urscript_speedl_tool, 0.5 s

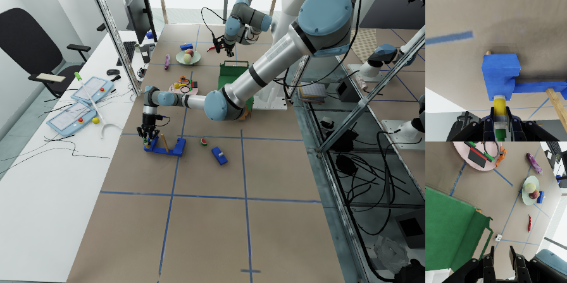R 105 695 1216, -1 81 59, -36 -55 75, 33. L -381 915 616, -14 70 -70, 98 -1 -21, 26. Camera 996, 1 83 57, 100 -1 0

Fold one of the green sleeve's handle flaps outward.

speedl(in_tool([0.011, 0.050, 0.028, 0.34, 0.21, -0.26]), a=5) # right
rq_move(138) # right
speedl(in_tool([0.000, 0.000, 0.000, 0.00, 0.00, 0.00]), a=5) # left
rq_move(255) # left
